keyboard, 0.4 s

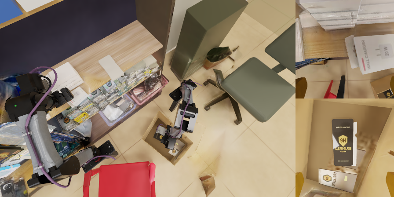R 142 1123 115, -18 98 10, 43 -1 90, 92. L -428 610 218, -27 90 35, 81 2 59, 93. Camera 1425, 0 93 36, 100 0 0

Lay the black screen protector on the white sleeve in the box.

-
